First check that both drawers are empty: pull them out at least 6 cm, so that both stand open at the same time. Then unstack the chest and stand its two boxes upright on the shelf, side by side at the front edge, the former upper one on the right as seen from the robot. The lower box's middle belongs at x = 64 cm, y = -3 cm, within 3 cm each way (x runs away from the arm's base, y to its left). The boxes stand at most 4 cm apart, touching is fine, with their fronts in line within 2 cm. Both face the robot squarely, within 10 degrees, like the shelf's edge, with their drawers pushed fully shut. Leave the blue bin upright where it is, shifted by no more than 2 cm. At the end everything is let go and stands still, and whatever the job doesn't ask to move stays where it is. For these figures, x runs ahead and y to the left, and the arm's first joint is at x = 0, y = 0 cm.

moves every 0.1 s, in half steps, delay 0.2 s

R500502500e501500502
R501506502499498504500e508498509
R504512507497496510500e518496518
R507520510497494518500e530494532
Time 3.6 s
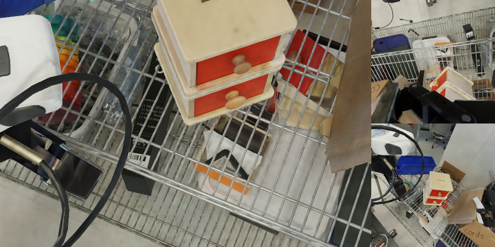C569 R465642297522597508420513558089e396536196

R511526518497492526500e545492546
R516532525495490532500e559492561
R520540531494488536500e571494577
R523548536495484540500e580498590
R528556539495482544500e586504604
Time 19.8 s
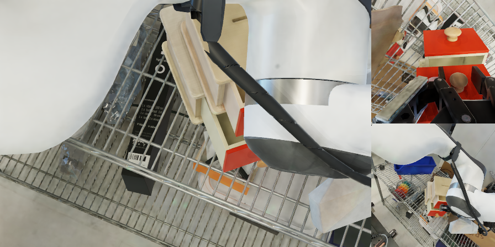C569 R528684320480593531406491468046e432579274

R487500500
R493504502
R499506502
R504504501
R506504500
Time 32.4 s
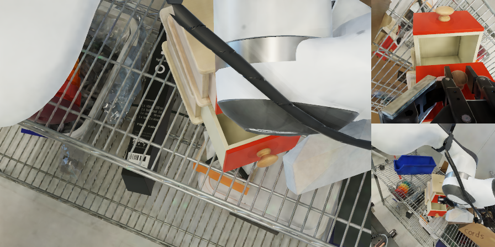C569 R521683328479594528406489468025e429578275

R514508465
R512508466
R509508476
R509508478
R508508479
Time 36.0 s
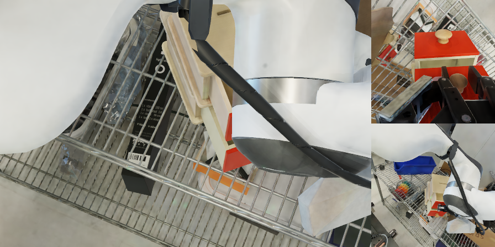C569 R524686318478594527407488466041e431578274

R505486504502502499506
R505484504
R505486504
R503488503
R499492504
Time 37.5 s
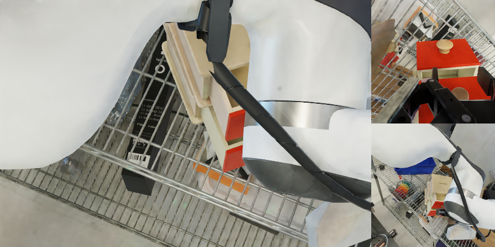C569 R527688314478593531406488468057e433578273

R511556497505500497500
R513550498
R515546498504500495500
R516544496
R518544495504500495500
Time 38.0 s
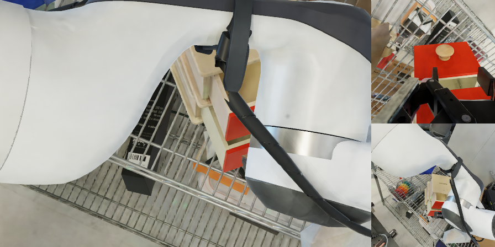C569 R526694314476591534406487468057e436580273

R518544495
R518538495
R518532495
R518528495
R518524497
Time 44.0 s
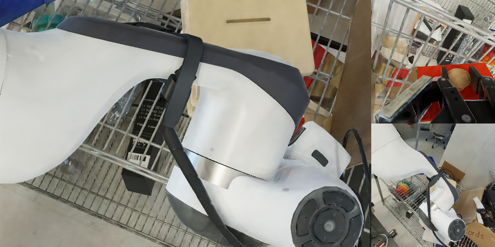C569 R517713314492591540400492497034e427583278

R351484484495560509490
R351486488497558510490
R350486492497556512490
R380488490499540510490
R381488493499540512490
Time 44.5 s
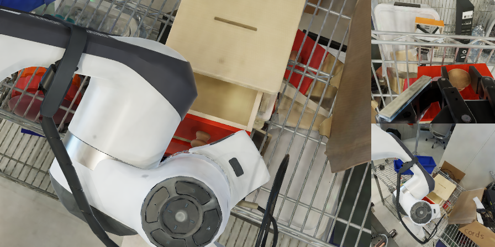C569 R499712314507592538406494533034e409575277

R380488496499542512490
R399490496499534510490
R390490499499536512490
R380490503499538512490
R397490497499532510490
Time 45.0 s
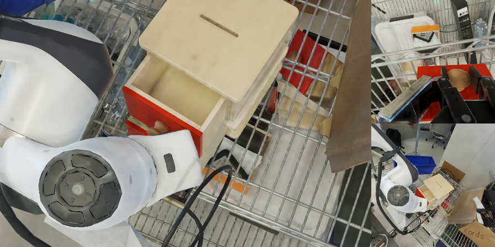C569 R484712317515593534417493556034e397571274

R388490499499532512490
R382490499499534512490
R400490494499528512490
R389490480496518513490
R383488466494508515490
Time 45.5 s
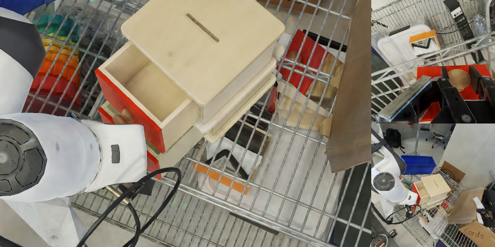C569 R470712321520593529431492572034e390569272

R397488439494490513490
R412486416495474511490
R434486420497474510490
R459486417499468510490
R477486422499466510490
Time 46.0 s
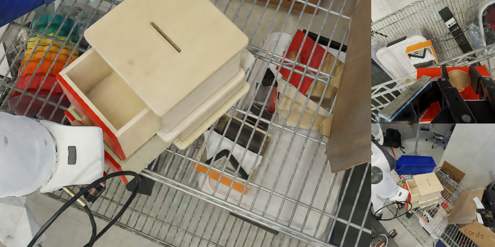C569 R460712317518595527428493569033e387566269

R484486425501466511490
R481486438501478511490
R483488445501482511490
R483490449501484511490
R485492450501484511490
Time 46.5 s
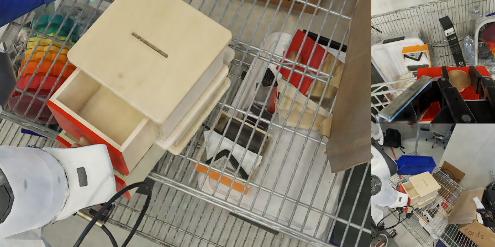C569 R461712310512595529417494556034e388564267

R485492450501484511490
R487492450499486510490
R487492450499486510490
R489492451499486510490
R486492454499488510490
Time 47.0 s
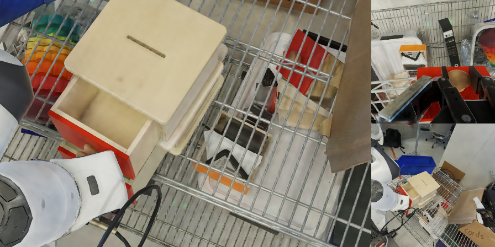C569 R463711307509595530412494547033e390563267

R483492458499492510490
R480492463499496510490
R477492464499498510490
R477492466499500510490
R476492468501500511490
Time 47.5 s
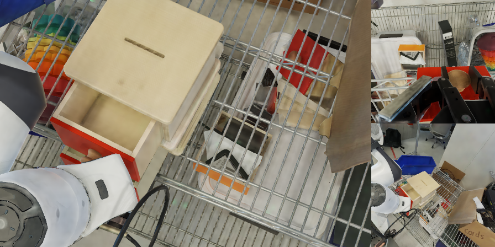C569 R465711305508595530410494543033e391562267

R478492477502502509490
R482492489502502507490
R489492501
R497492512
R503494518
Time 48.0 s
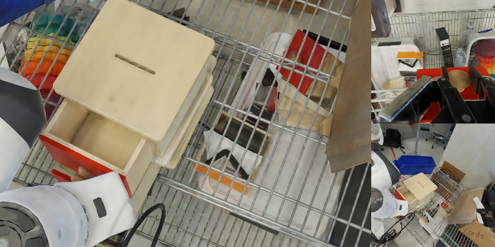C569 R462711299504596529410491543033e393560265

R505494518
R505494518
R505494518
R506496516
R506498514
R504500509
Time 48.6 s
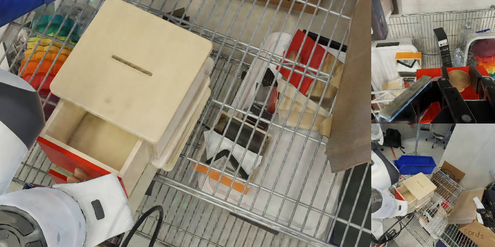C569 R461710300503595530410489543033e393559264

R503502503
hold
R503504497
R503504497
R499504489
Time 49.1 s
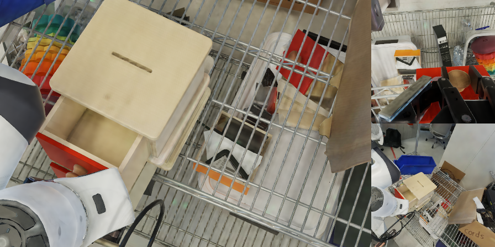C569 R462710301503595531410489543033e393559264

R497504482
R497504482499500498523
R497504482499500498523
R497504482499500498523
R497504482499500498517
R495504480499500498508
R495504480
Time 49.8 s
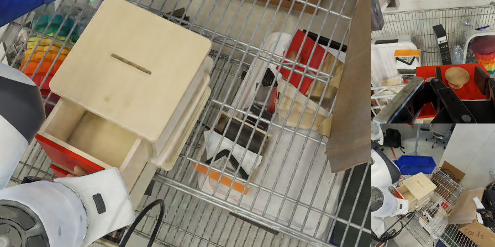C569 R462710301503595531410489543052e393559264

R496504484
R496502491
R499500496
hold
hold
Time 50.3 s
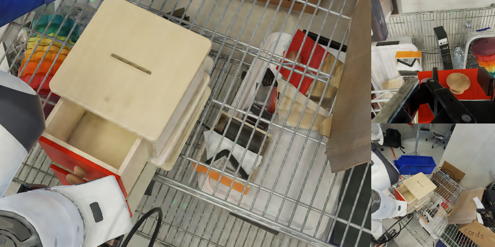C569 R461710299503595530410489543057e393559263

hold
R498478485493510502500
R492456471488518507500
R488432469485532510500
R482416476486542513500
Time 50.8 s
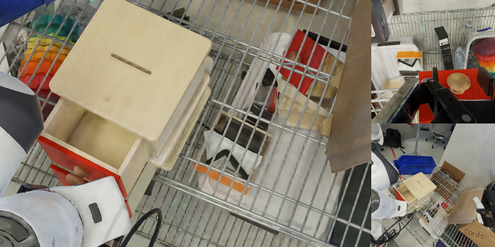C569 R461710298504596529411491545057e393557262

R479408486488548513500
R476406489487552515500
R476408491487554515500
R478410491487556515500
R478416496490560512500e432478426
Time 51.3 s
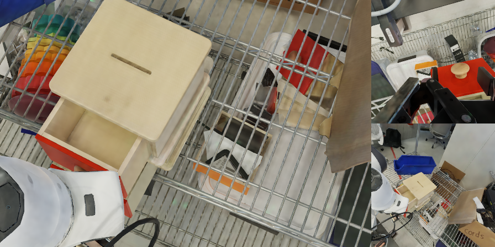C569 R462695294505598517425493565057e394546248

R478422498488562511500e391506458
R489422503488560505493
R505420506484558497493
R515414506481556492491
R518410509482556491500
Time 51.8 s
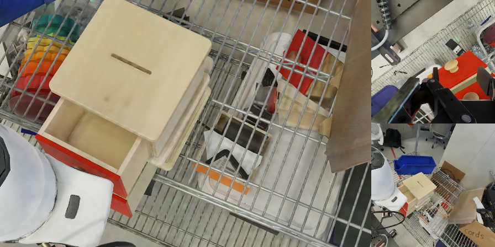C569 R457683294498599513452488587052e388541234

R522414517482556491493
R524420519482558491500e392568533
R524434524484558491500e413564541
R526444526484558491500
R531456528486558492500
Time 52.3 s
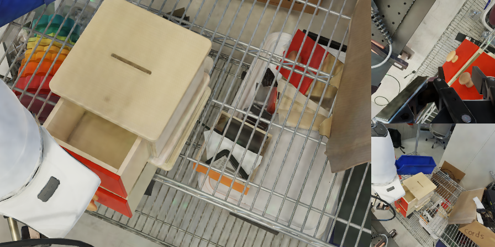C569 R457670297501600507487494599042e370548236

R534468533486560492500
R534478535487556494500
R530484534487550494500
R526486531489544495500e483548558
R521488521489532495500
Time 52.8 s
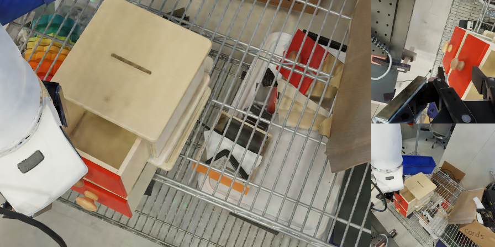C569 R461666302503600503519496598042e364554241

R517490520489528495500
R515492521489528495500
R516494523491528495500
R516494525491530495500
R516494523490528497500
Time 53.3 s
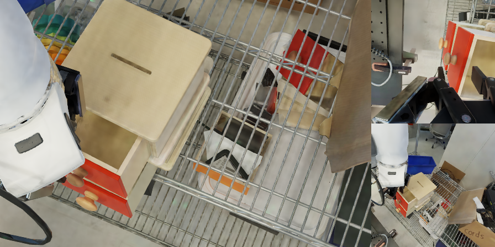C569 R463665305504600501533497594042e364557245

R513496518492520498500
R510496515492514498500
R507498510492510498500
R505498510492510498500
R505498510492508498500
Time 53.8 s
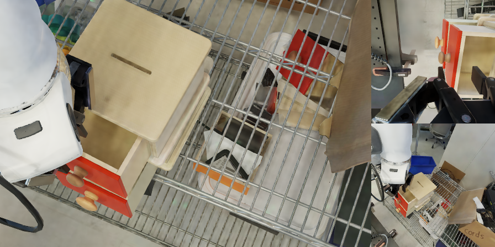C569 R464664307505600500542498591042e364559248

R505498510492508498500
R506498508492506498500
R505500504495504496500
R504500499
hold
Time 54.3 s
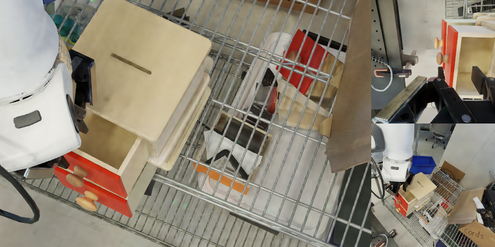C569 R464664309505600498545500589042e363561250

hold
hold
hold
hold
R501520496501502502500
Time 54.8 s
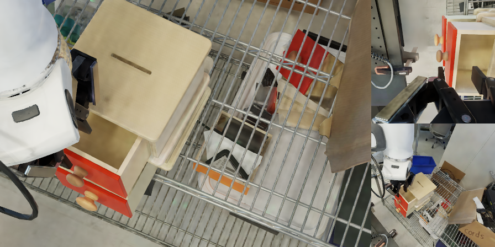C569 R465664308507600496546500589042e363563252

R504542495501506502500
R506562495501506502500
R507572496
R509562498
R509548498
R508528500
R508516500506498495500e501502502
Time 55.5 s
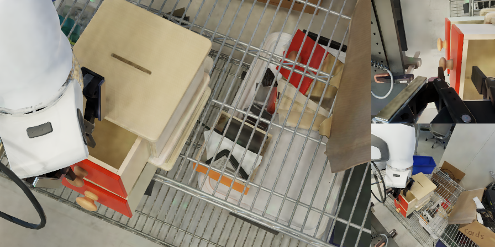C569 R465674307504600495549503587042e365564256

R508508500506498495500e498500499
R508506500504496495500
R509506498504496495460
R509506496504496495460
R507506496501496496460
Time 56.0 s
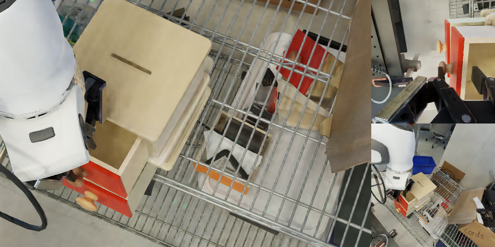C569 R465676308504600495549502587041e365565257

R506504495501496498470
R501502498501498498480
R500500500500500500488
R499500502500500500488
R499500502500500500488
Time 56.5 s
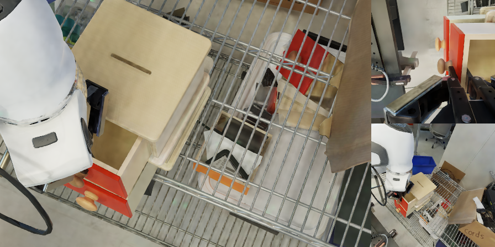C569 R466677307506600496548501588013e365565256

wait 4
R499486502
R499470502502500499490
R507444498505500497490
R514418496507500496490
R543426488505498497490
R566446482
R578468477
R591482474e562492537
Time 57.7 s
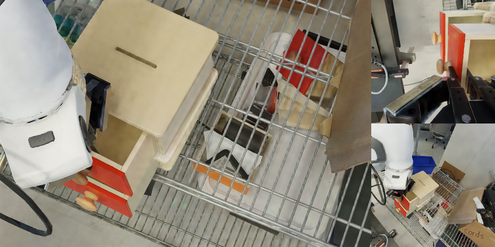C569 R469671307509600499547497588013e364564255

R600486479e575494543
R597488489
R598488493503498503490
R596488499505496504490
R591486502506496502490
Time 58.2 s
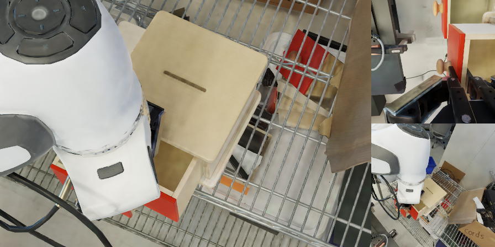C569 R484672299508600497548499588013e373564261

R571482508506496502490
R563482512506498502490
R554480514506498502490
R550480515506498502490
R547480511506498502490
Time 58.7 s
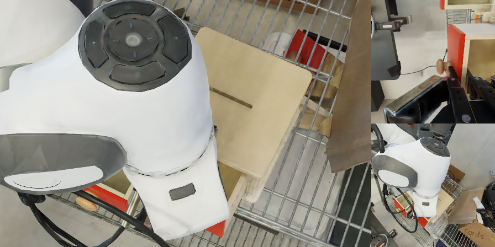C569 R497673295507600496547500589013e384565267

R543478510506498500490e536494504
R540478512506498500490e532494503
R536478513506498500490
R535478514
R535480514
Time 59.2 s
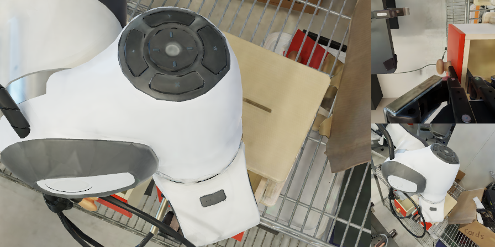C569 R502674293507600496546500589014e389566269

R533480514
R529478515
R522478517
R518478518
R515478519
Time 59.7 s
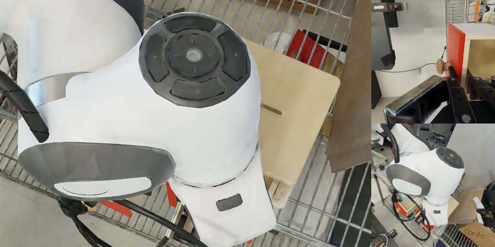C569 R505674293507600497545500589014e391566270

R516478517
R514480515
R510484509
R503488503
R498492501
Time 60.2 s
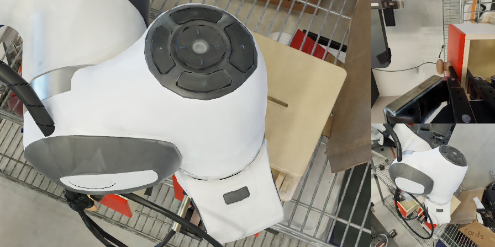C569 R507673295508600498545498589014e392566270

R492496500
R489500501
R490500499
R492502498
R494500498
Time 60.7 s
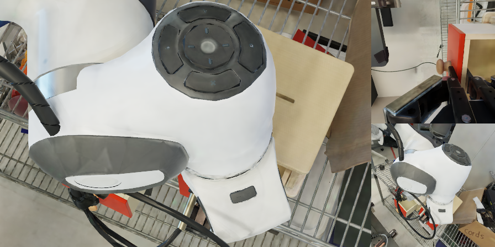C569 R508672295508600499545497589014e393566270

R497500497
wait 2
R499516498
R499532498
R499562498
R502588499498500499490
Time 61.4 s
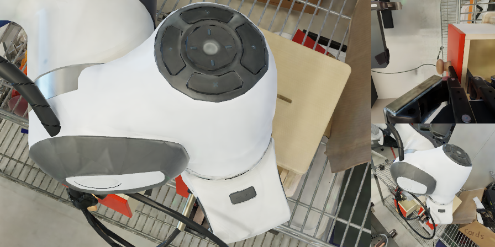C569 R507672295507600499545497589014e393566270

R509588496
R517596492495502496490
R524600490493502494490
R526592491492502493490
R527592493492500491490
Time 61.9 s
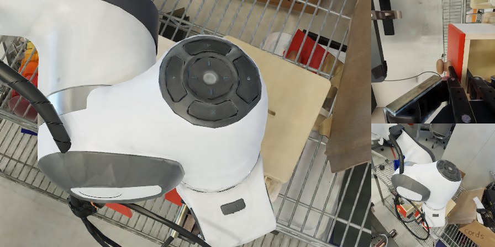C569 R504684296503600500545498589014e396568272

R527592493492500491490
R527580493494500492490
R528570491494502492490
R528556489494502492490e510554530
R528548489496502493490
